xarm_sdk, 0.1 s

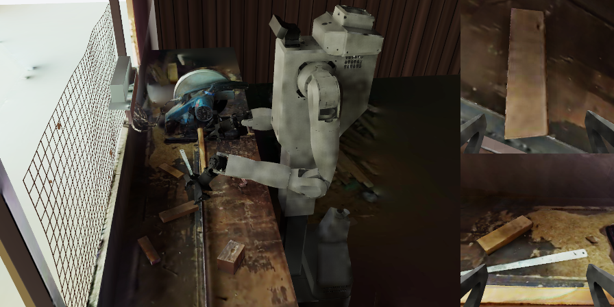R 445 -235 175, 93 0 -38, 0 -100 0, 89. L 538 141 80, 61 7 -79, 38 -90 21, 89. Camera 515 1646 1337, -9 -82 -56, -99 10 0
right.set_servo_cartesian([444.9, -234.9, 174.9, -179.7, -67.9, 0.0])
right.set_gripper_position(842)
left.set_servo_cartesian([537.8, 140.9, 79.9, 164.9, -35.3, 32.0])
left.set_gripper_position(842)

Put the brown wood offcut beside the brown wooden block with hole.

right.set_gripper_position(840)
left.set_servo_cartesian([561.8, 152.6, 62.6, 169.6, -36.4, 28.9])
